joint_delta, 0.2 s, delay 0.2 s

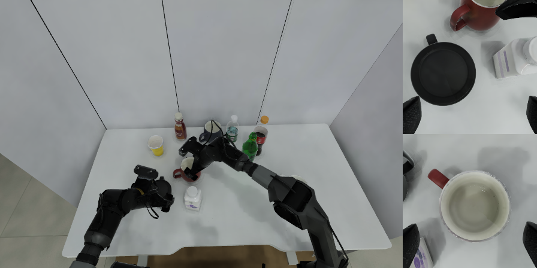R joints 48 126 -115 5 59 -11, 363 99 114, 24 37 -90, 83 -56 -1, 98. L joints -11 56 -45 -13 56 14, 220 223 161, 41 -26 -88, -36 -93 11, 99. Camera -63 68 844, 63 0 -78, -2 -100 -2

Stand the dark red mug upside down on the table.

R498562484489469476501 L500500500500500500501
